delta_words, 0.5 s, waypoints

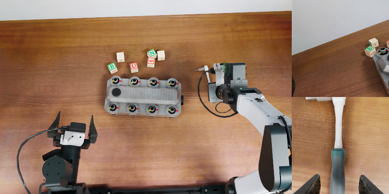R 250 850 351, -8 88 47, 99 2 13, 41. L -227 714 203, 1 9 100, 95 32 -4, 92. Camera 892, -1 94 35, 100 1 0

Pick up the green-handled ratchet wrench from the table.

R left 2 down 24 away 8 tipnear 2 tipright 1 close 1 L right 0
